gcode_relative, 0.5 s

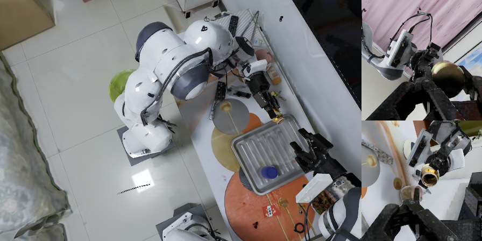R 446 -33 420, -1 89 -45, 26 44 86, 65. L 446 64 357, -12 -97 23, 70 -24 -67, 40. Camera 53 30 1194, 9 19 -98, 91 -42 0

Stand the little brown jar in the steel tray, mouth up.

T1 G91 G1 X0.0 Y0.0 Z0.0 A0.0 B0.0 C0.0 S64.5
T2 G91 G1 X-1.6 Y-18.9 Z22.5 A-4.4 B-1.2 C-1.2 S0.5
